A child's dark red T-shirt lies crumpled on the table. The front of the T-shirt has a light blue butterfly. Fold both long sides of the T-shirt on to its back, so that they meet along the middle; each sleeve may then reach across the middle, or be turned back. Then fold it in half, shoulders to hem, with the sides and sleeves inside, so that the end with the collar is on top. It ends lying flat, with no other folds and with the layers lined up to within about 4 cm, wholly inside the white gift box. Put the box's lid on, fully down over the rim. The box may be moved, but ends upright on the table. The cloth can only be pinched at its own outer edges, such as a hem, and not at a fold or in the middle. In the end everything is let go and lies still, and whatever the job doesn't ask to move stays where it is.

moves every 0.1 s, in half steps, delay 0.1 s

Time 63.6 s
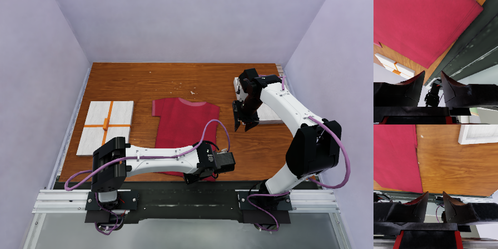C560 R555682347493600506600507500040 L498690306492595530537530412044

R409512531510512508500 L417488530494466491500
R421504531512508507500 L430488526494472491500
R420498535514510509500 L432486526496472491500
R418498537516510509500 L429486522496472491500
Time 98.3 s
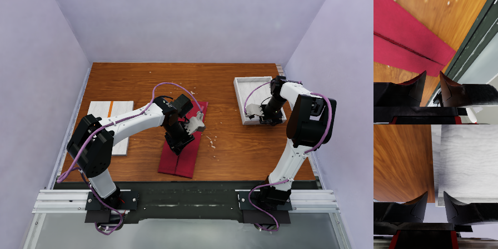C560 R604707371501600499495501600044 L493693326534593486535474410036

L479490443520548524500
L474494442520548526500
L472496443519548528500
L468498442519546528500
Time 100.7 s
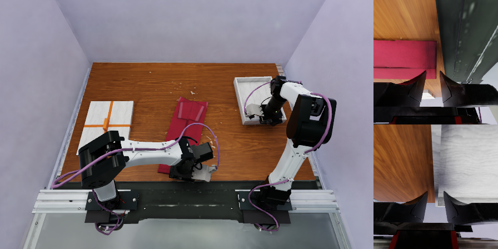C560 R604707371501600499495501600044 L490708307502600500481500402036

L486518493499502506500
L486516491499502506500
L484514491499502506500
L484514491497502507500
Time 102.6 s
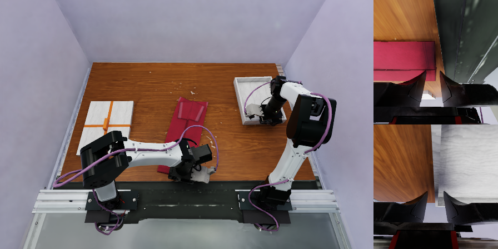C560 R604707371501600499495501600033 L489709307500600501479501402025

R500500500500500500469 L496500493498498500476
R500500498500500500494 L497500495498498500490
R500500500500500500494 L497500497498498500490
R500500500500500500493 L499500496498498500490
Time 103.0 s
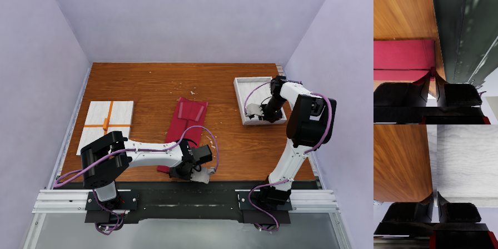C560 R604707371501600500495500600008 L489709307499600501479501402011

R501500498 L499500496
L499500496
L499500496
L499500496
L502476508
L504452519
L508426533
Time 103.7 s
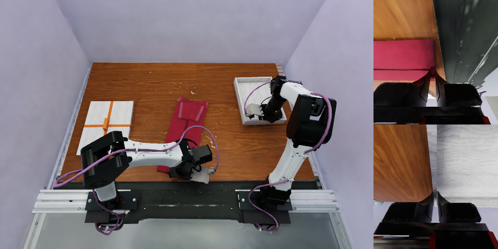C560 R604707371501600500495500600008 L488709307498600500479499402011

L519404545
L518396553501500494490
L512396553
L508396554501504496490
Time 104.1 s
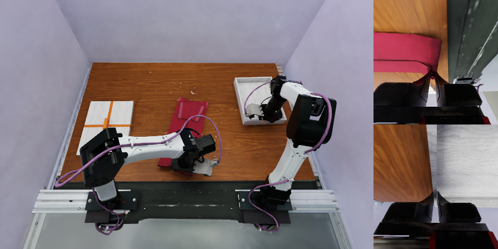C560 R604707371501600500495500600008 L491698313499600500481500402011

L506400552
L507404556505504495490
L505408558506504492490
L506408562510504490490
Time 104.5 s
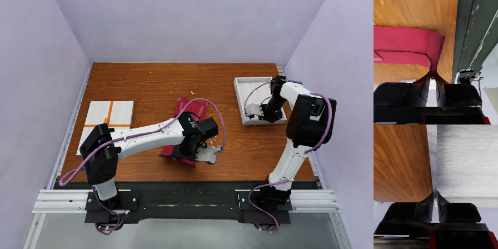C560 R604707371501600500495500600008 L493687319501600501481501402011

L508406570511504487490
L511406573513504487490
L510412572514504489490
L508414572514504489490
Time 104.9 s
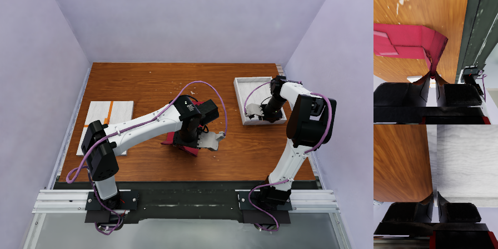C560 R604707371501600500495500600008 L496675330507600505481506402011

L506412572514504489490
L503422565514502491490
R499494494 L501422567516502488490
R499488488 L502422569520502487490
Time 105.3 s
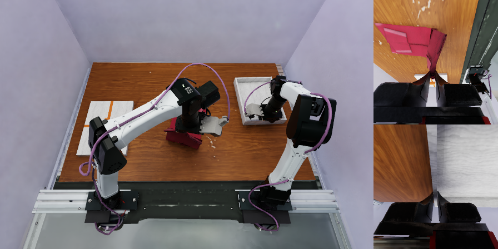C560 R604707371501600500495500600008 L498667338512599508482510402011

R499486486 L502432563518504490490
R497482468500498500493 L505430573525502484490
R495478454500496500493 L503430577530502481490
R496476446 L506428579534502480490
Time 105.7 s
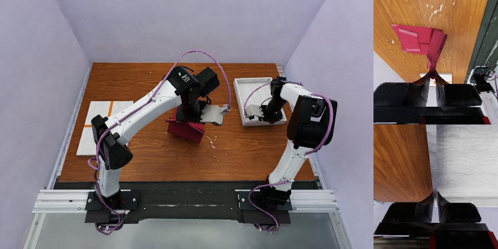C560 R604707369501600500495500600008 L499660345516598513482516403011

R495476435500492500493 L513420591539500475490
R496478429502490500493 L521416602543500472490
R495480425502488500493 L524418603542500470490
R491482424504486501493 L524422603543500472490
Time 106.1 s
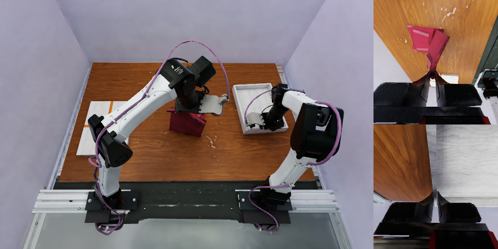C560 R602705355501600498491502600008 L501654355525594524483528406011

R486484429504484501494 L523422599543500472490
R484486432506484501493 L524420595543500472490
R473486436506482501493 L523420589539498475490
R464488441506480501493 L519422584538498477490
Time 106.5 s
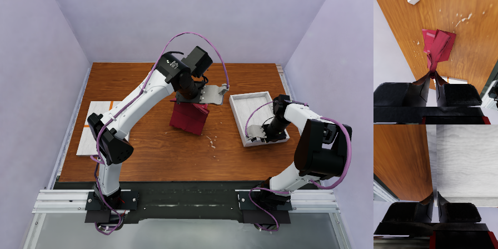C560 R600705342501600497486503599008 L503651364531590532485537408011

R459488446506478501493 L518426578534498480490
R451488448506476501493 L510436561529498483490
R447488447506474501493 L505438548525498486490
R447488449506476501493 L503442538524498486490
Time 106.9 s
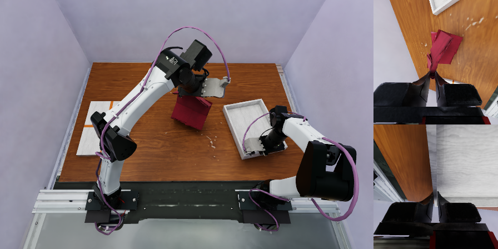C560 R594704330501600497477504597008 L505649370534586537487544411011

R443490448507478503494 L502440534524498486490
R441490450507480503493 L501442533522498487490
R443492458507484503493 L501442531522496487490
R439492465505496503493 L500446527520496487490
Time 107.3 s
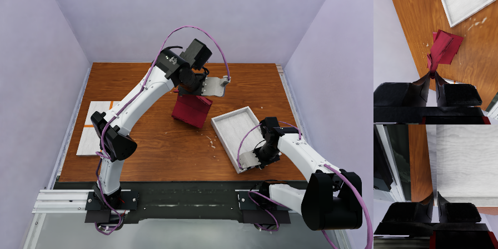C560 R584704317502600497461504592008 L505647372536584540487547413011

R432492473505506503493 L500458518514498491490
R425492476505514503493 L498472509509498494490
R421494477505518505493 L498478500505500497490
R418494476505522505493 L497484497
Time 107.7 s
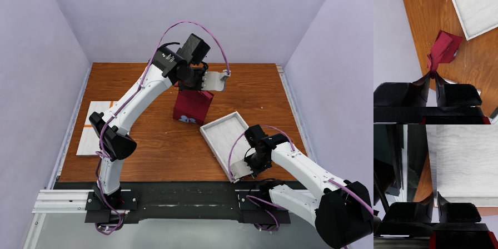C560 R574704311504600498456504590008 L506644376538581545490552415011

R416494476505524505494 L497488495
R408496476505524505493 L496490493
R402496477506524507493 L496494493
R418492492506522509493 L496496493
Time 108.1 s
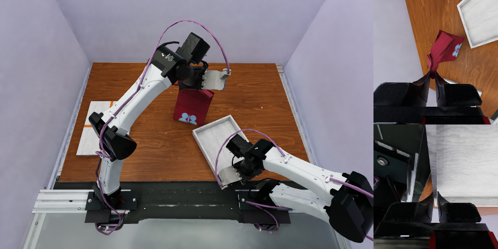C560 R566704306505600498459503591008 L506643376538580546491553416011

R412490494506526509493 L497498495
R406488491504528509493 L499502494
R400488486504530507493 L499506496
R390490484504532509493 L499506496
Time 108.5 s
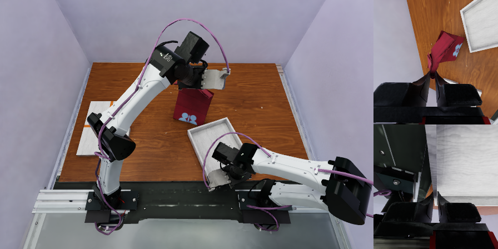C560 R556705303506600499466503594008 L505642375539579547491554416011

R387492483505534511493 L499506496
R385494481505534511493 L500506498
R378494485505536511494 L500504498
R372494488505536513493 L500504498
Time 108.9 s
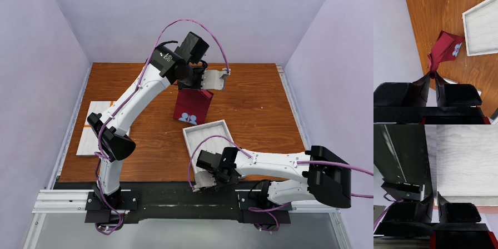C560 R543705298508600499479503598008 L505642375538580546491553416011

R373494490505536513493
R372494495505536513493
R370494499503538514493
R371494503503538514493
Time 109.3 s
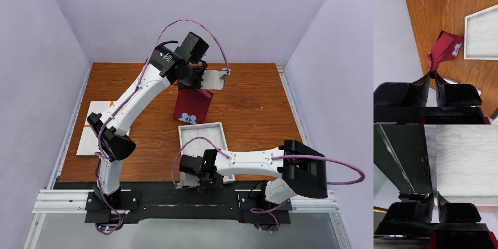C560 R530706296508600499491502600008 L505642375538580546491553416011

R371494503505538513493
R375492500505534511493
R379492499503532512493
R405490499503524512494
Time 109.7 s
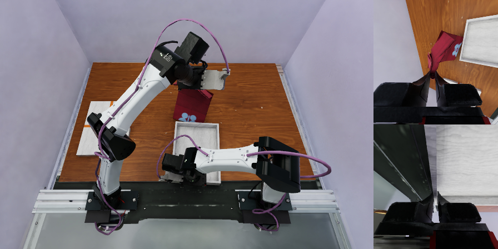C560 R514707297507600499509500600008 L505642375538580546491553416011

R420490500502520510493
R428490498502516510493
R426492499502514508493
R430494500502514510493
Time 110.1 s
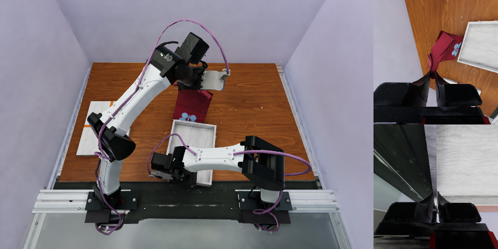C560 R506707297507600499517500599008 L505642375538580546490553416011

R440492499502510510493
R444492499502506510493
R444494499502504510493
R444494499502504510493
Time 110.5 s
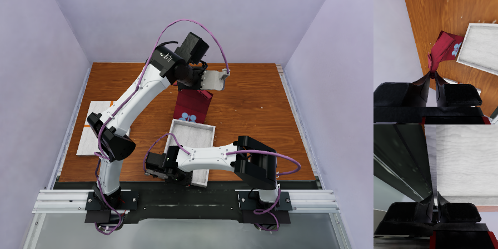C560 R503707297507600499521499598008 L505642375538580546490553416011

R445496500502504510493
R445498500502502510493
R447498500503502512493
R453498501503502512493
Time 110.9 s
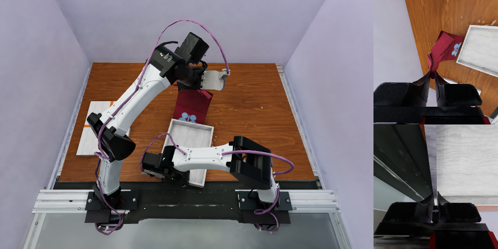C560 R500707297508600499522499598008 L505642375538580546490553416011

R457498500503500512493
R457498500503500512493
R457498500503500512493
R457498502503500512493
R461498501502500510493
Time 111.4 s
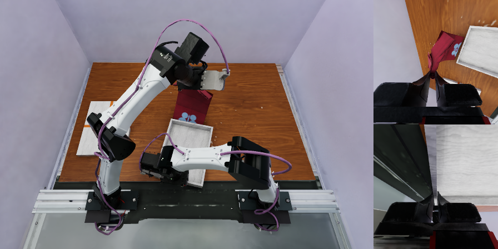C560 R499707297507600499522499597008 L505642375538580546490553416011

R472498502502500510493
R478498503502500508493
R484498504502500508494
R486498503501500506493
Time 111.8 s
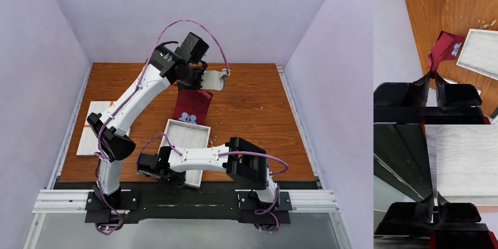C560 R497707297506600499522499597008 L505642375538580546490553416011

R486498503501500506493
R487498505501500506493
R491500504
R495500503
hold
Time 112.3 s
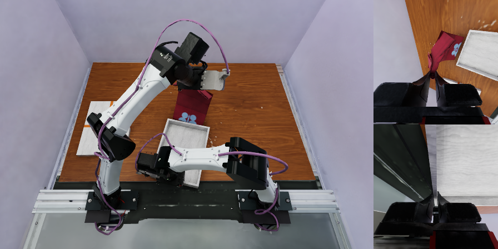C560 R495707297504600500523499597008 L505642375538580546490553416011

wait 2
R499500502500500502529
R499500502500500502529
R504500501500500500526
R522498497498500490500
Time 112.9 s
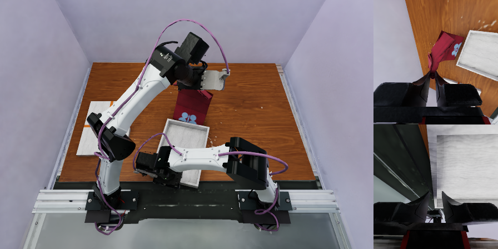C560 R491707298497600501523499597036 L505642375538580546490553416011

R530498495497500488500
R532498495497500488500
R527498494497500488500
R525470494498500490500
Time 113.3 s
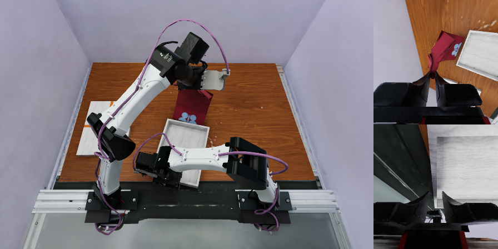C560 R492707297500600501522499597036 L505642375538580546490553416011

R519442496498500492500
R534428506499506496500
R549422517500512502500
R569428521501516504500
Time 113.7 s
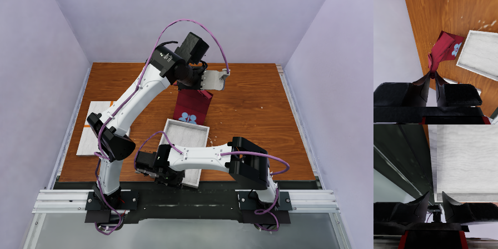C560 R496702297504600500523499597036 L505642375538580546490553416011

R589452529500522500500
R599476530499524496500
R603492530499524494500
R579498521499520496500
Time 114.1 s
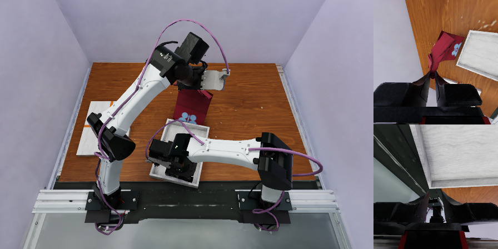C560 R507693301501600500531499595036 L505642375538580546490553416011

R573494522500520498500
R573494524500520500500
R588496527500522500500
R573496522500518500500
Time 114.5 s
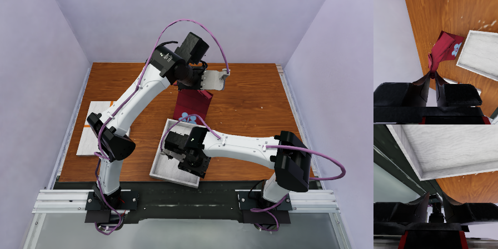C560 R519692305503600500541499591036 L505642375538580546490553416011

R571494523500516500500
R573496522500516500500
R592500524497520497500
R576500519497516497500
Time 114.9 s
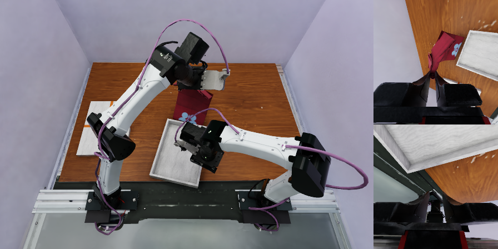C560 R531690309501600500551499586036 L505642375538580546490553416011

R574498518498514499500 L498506484497500503490
R576500517497514497500 L494510466491500504490
R593500520497518497500 L491512451487500507490
R575498513497514497500 L492506455489500505490
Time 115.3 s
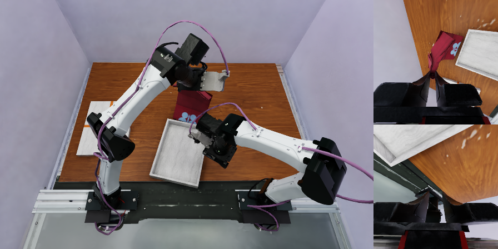C560 R540688313501600500558499582036 L504644374537581545490552415011

R570498517497512497500 L487510433481500508490
R569500521495512497500 L481520416476498512490
R581502531495516497500 L477530399469498517490
R564504520495512497500 L478526415475498514490
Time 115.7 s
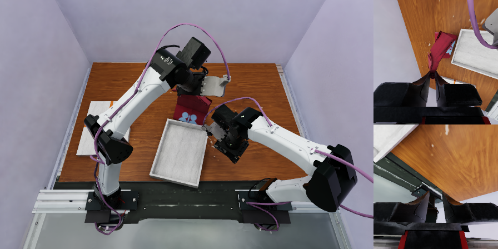C560 R552686319501600501567499574036 L504645365535585539486546412012

R557504526495508497500 L476530413473496516490
R554502537495508497500 L470538413471496517490
R564500553496514499500 L466544399468496520490
R547500545496512499500 L474536416473496516490
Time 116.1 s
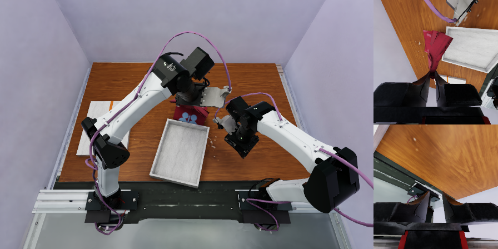C560 R560686323501600500571499570036 L502648356530590532484538409012

R541498554498510500500 L475538420473496518490
R538496559498510500500 L476544421472496521490
R550494575498516500500 L469558411467496526490
R541498562498514500500 L471548420472496523490
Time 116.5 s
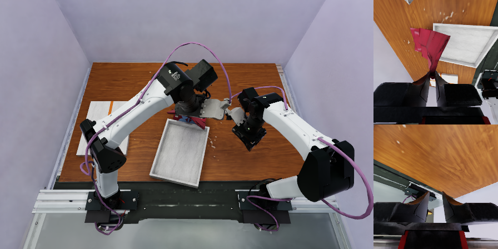C560 R567685331502600499577499564036 L500653346523594524481528406012

R523502536498506500500 L471550418470494523490
R507504511 L469550417470494523490
R501502504 L466558407467494528490
R501502504 L470546423472496523490
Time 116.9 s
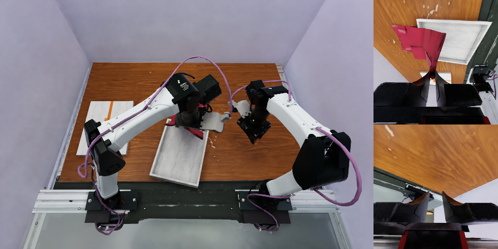C560 R571684336501600499579500561036 L498660337514598515479517404011

R501502506 L472548424476494520490
R501504506 L470552425479494517490
R501504506 L471552429481494515490
R501504504 L479556427484496510490
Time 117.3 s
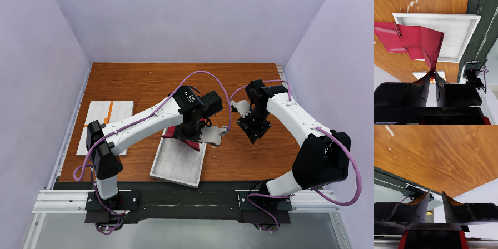C560 R571684336502600498579500561036 L494670327503600505477506403011

L486558429487494505490
L485554436491494504490
L487558435491494504490
L489562437492494502490
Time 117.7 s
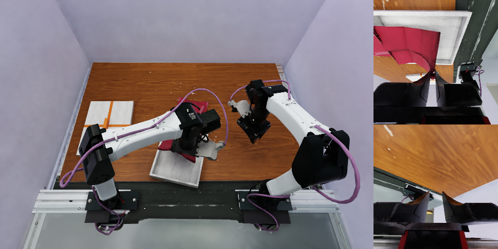C560 R572685337502600498579500561036 L492677319500600503477503403011

L487570435491492504490
L487576433491492504490
L490574439492492502490
L493556452492492502490
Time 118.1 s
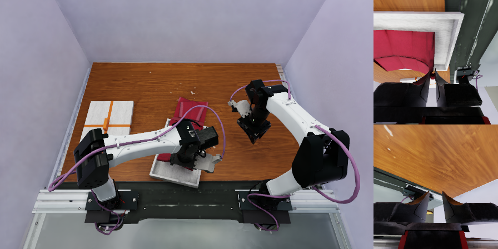C560 R572685337502600498579500561036 L491688312499600503477502403011

L495548460494494499490
L497542468494494499490
L490546467492494502490
L489538470493494504490
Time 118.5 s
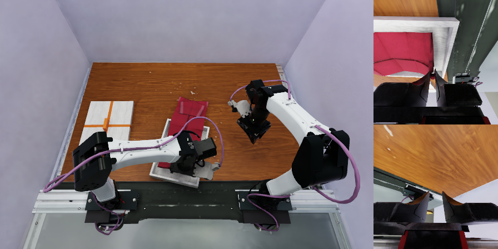C560 R572685337502600498579500561036 L491696308501600503478503403011

L491532478493494504490
L492530481491496504490
L490528484491496506490
L488522484492496508490
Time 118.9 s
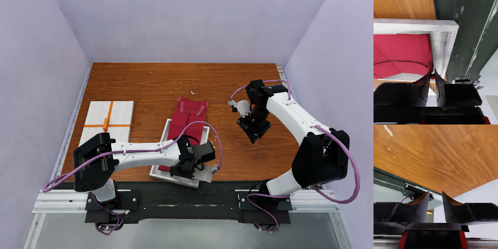C560 R572685337502600498579500561036 L491700307503600504478504402011

L484524485490496510490
L482528486491496512490
L480532486489496513490
L478536487489496515490
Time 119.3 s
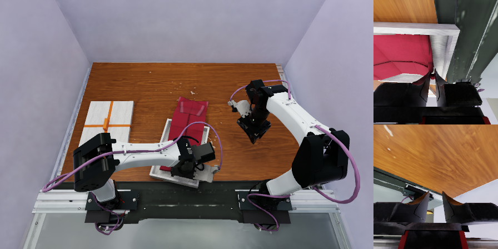C560 R572685337502600498579500561036 L492701307505600504478505403011

L478532487489498515490
L478530485489498515490
L478524485489498515490
L476522485489498515490
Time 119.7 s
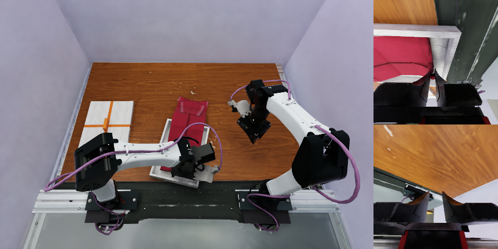C560 R572685337502600498579500561036 L493702307506600504478506403011

L476522483489498515490
L476522483489498515490
L476520485489498515490
L481512488493498512490
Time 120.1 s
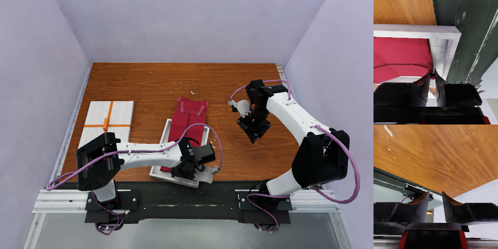C560 R572685337502600498579500561036 L492704306504600503478503402011

L486504491496498507490
L488498494497498505490
L491496498
L494496499
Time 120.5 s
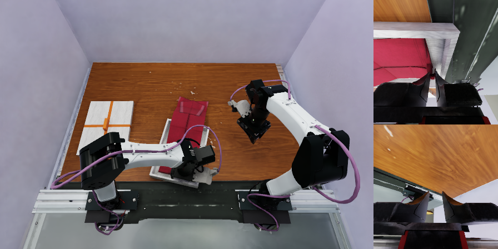C560 R572685337502600498579500561036 L490705305500600500478500402011

hold
hold
hold
L503498503
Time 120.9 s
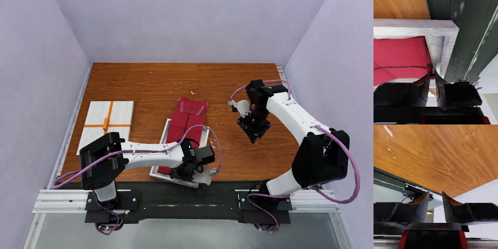C560 R572685337502600498579500561036 L490705305499600499479499402011

L503498503
hold
hold
hold
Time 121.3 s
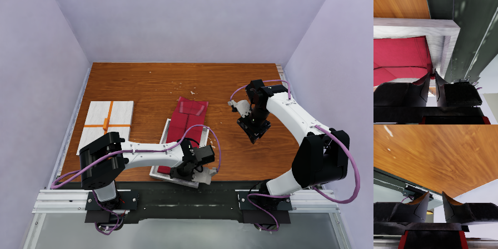C560 R572685337502600498579500561036 L490705305499600499479499402011

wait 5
R484500520504492501500 L502498501501500498514
R468502540506484501500 L502498501501500498514
R451502565511474502500 L502480501501500498513
R440504578513466503500 L502462501
